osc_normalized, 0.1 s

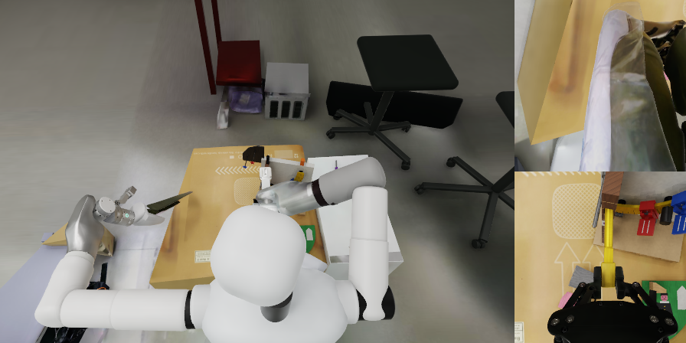R 442 -6 175, 62 0 -78, -2 -100 -1, 16. L 384 417 113, 19 -48 -86, 19 -84 51, 70. Camera -160 33 1250, 56 -1 -83, -4 -100 -1

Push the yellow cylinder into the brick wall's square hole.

[-0.001, 0.000, 0.003, 0.000, 0.000, 0.000, 1.00, 0.000, 0.000, 0.000, 0.000, 0.000, 0.000, -1.00]
